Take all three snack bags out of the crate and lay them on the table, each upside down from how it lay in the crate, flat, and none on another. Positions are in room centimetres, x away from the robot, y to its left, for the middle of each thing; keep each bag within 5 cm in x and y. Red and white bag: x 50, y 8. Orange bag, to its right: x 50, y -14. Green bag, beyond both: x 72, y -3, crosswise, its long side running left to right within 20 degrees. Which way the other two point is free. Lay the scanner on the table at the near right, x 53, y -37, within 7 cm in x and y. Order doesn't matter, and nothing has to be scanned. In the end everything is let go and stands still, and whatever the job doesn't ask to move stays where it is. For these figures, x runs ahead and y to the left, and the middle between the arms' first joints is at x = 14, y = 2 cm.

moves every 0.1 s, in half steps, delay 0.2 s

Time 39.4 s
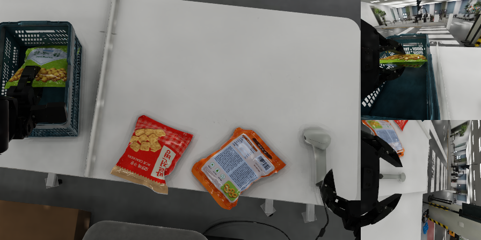C575 R604773292504553585600500496094e606683170 L399793359500567574500574433042e389668281

L501498506500498500460
L502484500502498500490
L501470494504500500490
L500446484510500499490
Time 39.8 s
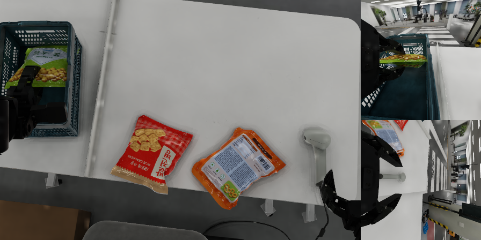C575 R604773292504553585600500496094e606683170 L399793359500567574500574433042e389667280

L497430476514500500490
L502418468518500500490
L506410463522500499490
L507410461528500499490
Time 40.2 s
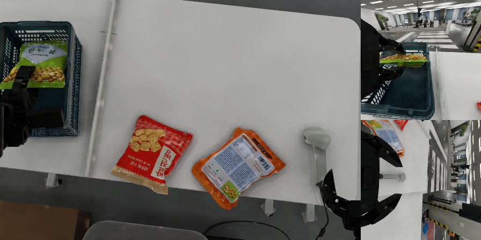C575 R604773292504553585600500496094e606683170 L399779355500559581500581441042e384660276

L507412461530500500490e456482457
L507422461530500500490e459496459
L510424467532500498490
L508430469532500498490
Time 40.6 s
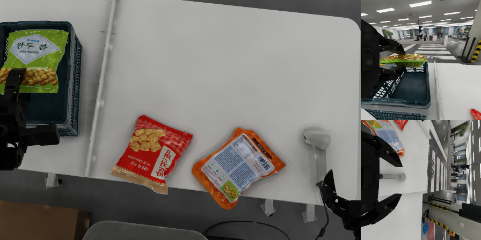C575 R604773292504553585600500496094e606683170 L400761347500540592499592460042e376655270

L506434469532500500490
L505466479516500500490
L503496490e488508487
Le491506491
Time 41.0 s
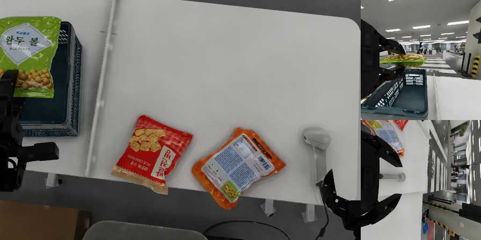C575 R604773292504553585600500496094e606683170 L402749342500521598500598479042e372656265

L500496502
L504496503
L504496503
hold
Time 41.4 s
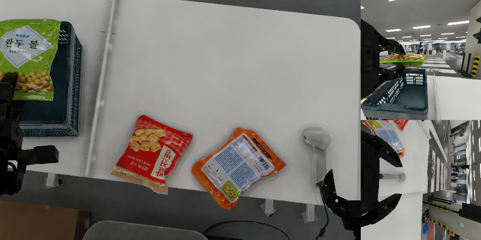C575 R604773292504553585600500496094e606683170 L401749342500522598500598478042e371656264

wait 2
L516496500501506490490
L532492500500512480490
L554488497498520466490
L574484497498526454490e473504463
